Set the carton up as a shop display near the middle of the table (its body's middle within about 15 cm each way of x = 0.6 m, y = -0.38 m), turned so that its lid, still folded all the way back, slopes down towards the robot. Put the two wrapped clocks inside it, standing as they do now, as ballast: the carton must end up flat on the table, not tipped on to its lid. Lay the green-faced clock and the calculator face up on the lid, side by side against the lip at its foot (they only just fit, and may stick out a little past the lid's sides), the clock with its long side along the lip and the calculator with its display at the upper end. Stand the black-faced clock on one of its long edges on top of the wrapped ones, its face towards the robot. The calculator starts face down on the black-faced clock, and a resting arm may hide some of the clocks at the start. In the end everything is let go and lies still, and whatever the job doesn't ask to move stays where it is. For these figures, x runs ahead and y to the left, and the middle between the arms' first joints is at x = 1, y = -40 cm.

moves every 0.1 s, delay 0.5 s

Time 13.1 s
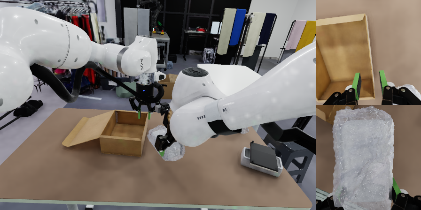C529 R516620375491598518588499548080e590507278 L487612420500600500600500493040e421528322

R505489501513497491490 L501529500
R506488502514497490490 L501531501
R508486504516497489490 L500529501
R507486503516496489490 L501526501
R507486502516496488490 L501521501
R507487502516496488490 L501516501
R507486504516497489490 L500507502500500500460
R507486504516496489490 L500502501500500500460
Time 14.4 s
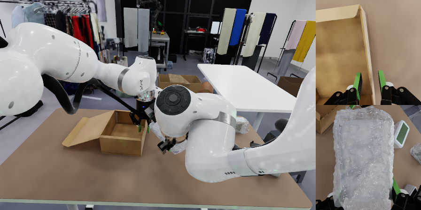C529 R522606377518576562570446546080e588508262 L487630420500600499600500493025e422531324

R505486502516496489490
R505486502516495489490
R504487502515495490490
R503492502509497494490
R502493502507498496490
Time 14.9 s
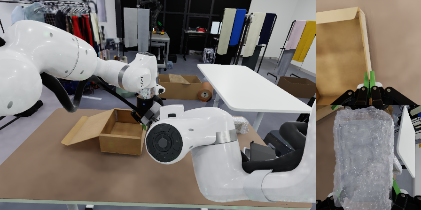C529 R525599378525554580555424534080e586510254 L488627420500600499600500493004e422530324

R502492503508498495490
R502492501509497494490
R501496500507498495490
R501493501507498496490
R501493502507498495490
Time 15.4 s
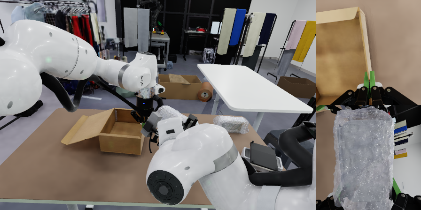C529 R528593379527531591539410519080e583512247 L487627420500600499600500493004e422530324

R502495501507498496490
R501498501504499498490
hold
R498499501
R498499501
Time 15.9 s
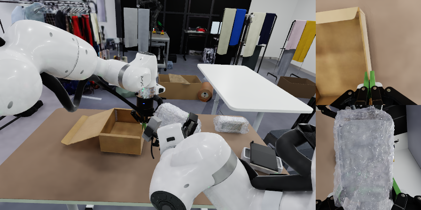C529 R529589379525515596529404507080e580514244 L487627420500600499600500493004e422530324

hold
hold
hold
hold
hold
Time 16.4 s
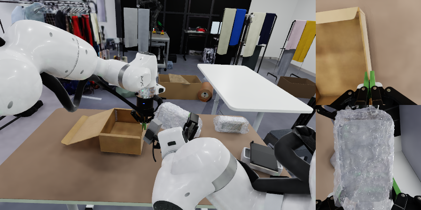C529 R529588379525511596527404504080e579515243 L487627420500600499600500493004e422531324

hold
L503500502500494500497
L506500505500489499497
L510501508500485500497
L511501510500482500497
L510500510500482500497
L509499510500481500497
L507499509500481500497
L508499509500481500497
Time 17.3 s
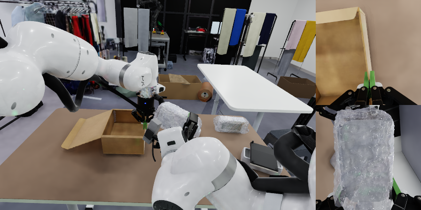C529 R529588379525511596527404504080e579515243 L489627422500600500600500504004e423532325

L507500508500481500497
L504500508499481500497
L504500507500481500497
L504499507500481500497
L503499505500481500497
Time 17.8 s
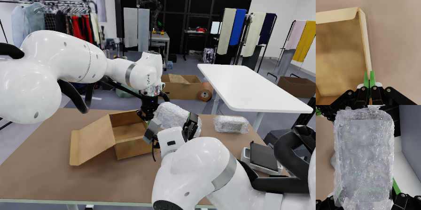C529 R529588379525511596527404504080e579515243 L494627427500600500591500542004e428538329

L502499505500481500497
L501500505500481500497
L501500503500482500497
L500499502500482500497
L499499502500481500497
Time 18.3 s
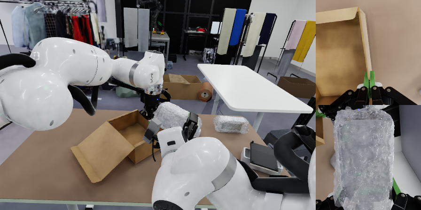C529 R529588379525511596527404504080e579515243 L496627430500600500570500571004e431542331

L499499500500481500497
L499500499500481500497
L499500498500481500497
L498500497500481500497
L498502496500484500497
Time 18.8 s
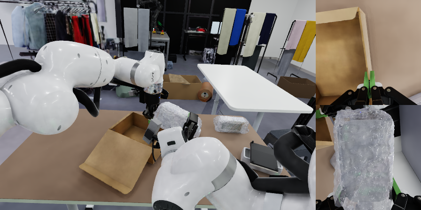C529 R529588379525511596527404504080e579515243 L495627432500600500541500591004e433544331

L498505496500487499497
L499508497500492499497
L499509498500496499497
L501505499500499500532
L501504499500499500532
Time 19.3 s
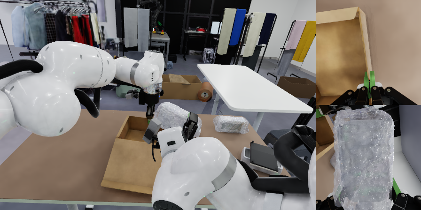C529 R529588379525511596527404504080e579515243 L494627432500600500510500599004e433544331

L501503499500500500529
L500500500501500500518
L500499500501500499508
hold
hold
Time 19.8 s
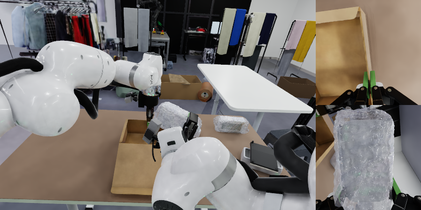C529 R529588379525511596527404504080e579515243 L494630431500600499500501600012e433543330

hold
hold
hold
hold
hold
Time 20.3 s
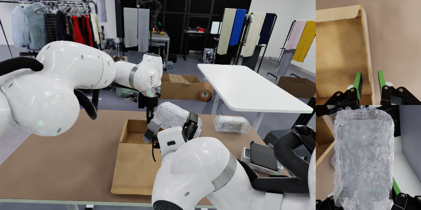C529 R529588379525511596527404504080e579515243 L494631431500600500499500600035e433542330

L500489500
L500478500
L500466500
L500464500
L500469500
L499473500
L499485500
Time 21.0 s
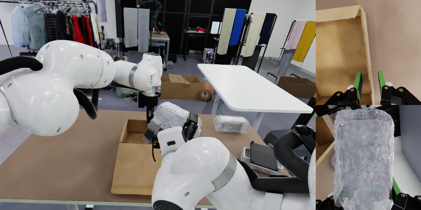C529 R529588379525511596527404504080e579515243 L494628431501600500500500600035e433542329

L500496500
L500503500
L500502501
hold
hold
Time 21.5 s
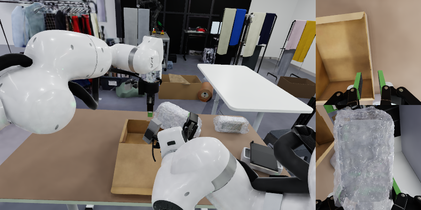C529 R529588379525511596527404504080e579515243 L494612431501600500500500600035e432540328

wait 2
L497486495499502499507
L494472490498505497507
L494475490498504497505
R496500504499499498490 L494478490497503497512
R493499508499498497490 L497480489497505496513
R491498511499498496490 L494467487497506495510
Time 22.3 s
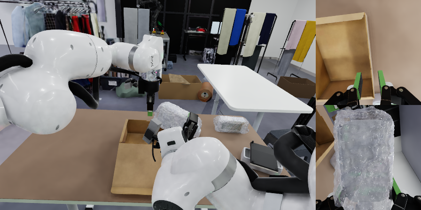C529 R529588379525511596527404504080e579515243 L494611431501600500500500600036e432540328

R494499507 L492473491498504497500
R491499507499498497490 L495479490498504497513
R488497511499497495490 L498478490498505496512
R486497516499497494490 L493465487497505495510
R491499512499498496490 L492472490498504497500
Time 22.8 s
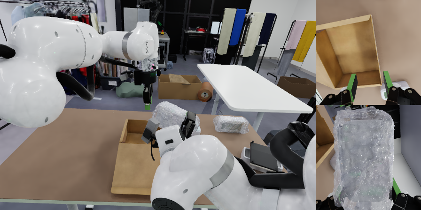C529 R527588381524511597524403505080e579514245 L491598426507600496508504600055e428535326

R489498511499498496490 L494479490498504497512
R485496512499497494490 L496479486497506496513
R484496517498497494490 L491471484497506495509
R483497521498496492490 L489476485498504496500
R479496521498495491490 L492488484498504497500
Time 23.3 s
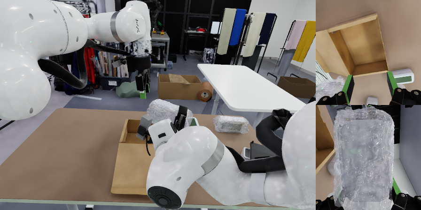C529 R522587387520511597516402507080e577513252 L487583421512599491516507598067e424530323

R476495523498495491490 L497497489498503498500
R478495523498496491490 L498498496
R487498515499497494490
R489499510499497496490 L501502499
R489499509499497495490
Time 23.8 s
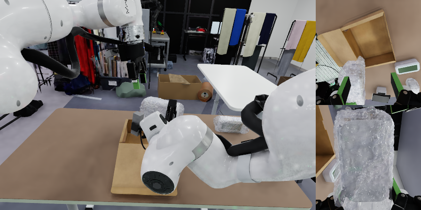C529 R515585395516511598504401511080e576511263 L484572415518597486525509596080e420527321

R487498511499498495490e532503562
R492499512498499496490e528505554
R495502506499499497490
R493497500501498498490
R493498501500498497490
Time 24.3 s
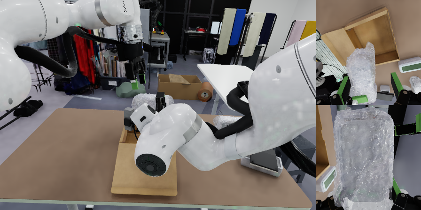C529 R505583403510512599490401513080e581509282 L483571413518597485527510596080e419525319

R495500506499499497490
R495500506499499498490
R494500504500499497490
R495501503500499497490
R496501502
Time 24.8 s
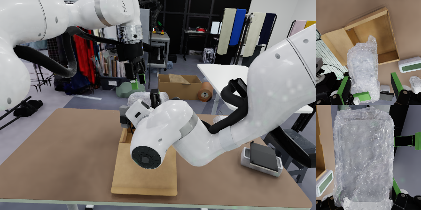C529 R502582407509512599485402514080e589511298 L483571413519597485527510596080e419525319

R498501500
hold
hold
hold
hold
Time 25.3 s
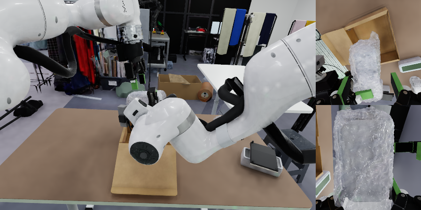C529 R500582410508513599482403514080e590512302 L483571413519597485527510596080e419525319

hold
hold
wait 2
L502507499
L503515499
L504519498
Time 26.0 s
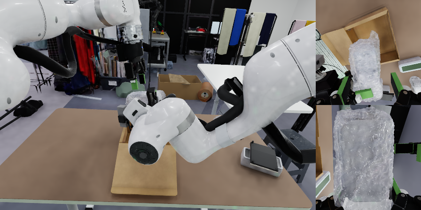C529 R500582410508513599481403514080e590512302 L483571413519597485527510596080e419525319

L503515498
L502510498501500500500
L502508498
L501507499
L501506499
L500505500
L501507499
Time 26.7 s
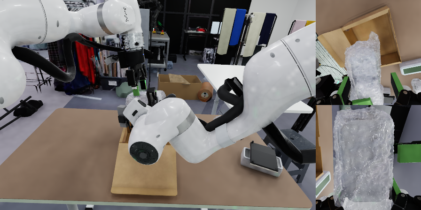C529 R500582410508513599481403514080e590512302 L484578412519597485527510596080e418524317

L501507499
L501505499
L500502500501500501460
L500500500501500501460
L500500500500500501460
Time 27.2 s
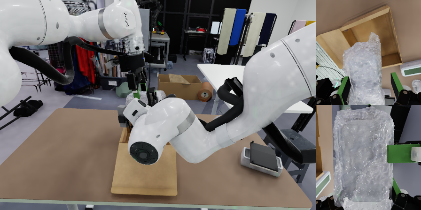C529 R500582410508513599481403514080e590512302 L485581411519597485527510596080e418523316

L499500501500500500460
R498499499 L499501503500500500460
R498498499 L500501503501500500460
R498498499 L500501503501500500460
R498498499 L500501503501500500460
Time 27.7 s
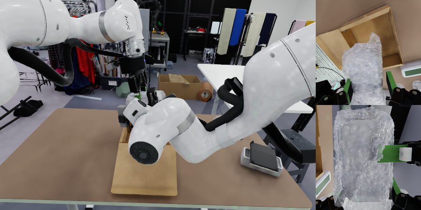C529 R500582410508513599481403515080e590512302 L485583411519597485527509596060e418523315

R498498499 L500501503
R499499499 L500502503
L500502503
L500502503
L500502504
